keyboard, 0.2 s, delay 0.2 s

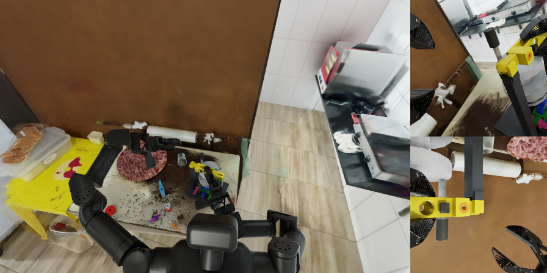R 21 925 607, -36 1 93, 0 -100 1, 26. L -148 843 716, 72 55 42, -64 77 10, 55. Camera 1207, 1 73 68, 100 -2 0

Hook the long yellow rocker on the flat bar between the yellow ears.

R> f1 z13 L> z31
